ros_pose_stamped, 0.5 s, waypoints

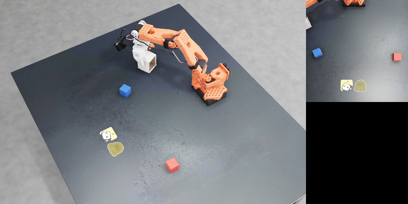R 122 -209 43, -5 11 -99, 86 51 1, 79. Camera 571 583 1049, -31 -50 -81, -85 52 0
pose: {position: {x: 0.1223, y: -0.2094, z: 0.0428}, orientation: {x: -0.494, y: -0.867, z: -0.033, w: 0.050}}
gripper: {position: 0.0789}

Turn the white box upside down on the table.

pose: {position: {x: 0.1221, y: -0.2099, z: 0.0433}, orientation: {x: -0.494, y: -0.867, z: -0.033, w: 0.050}}
gripper: {position: 0.0375}
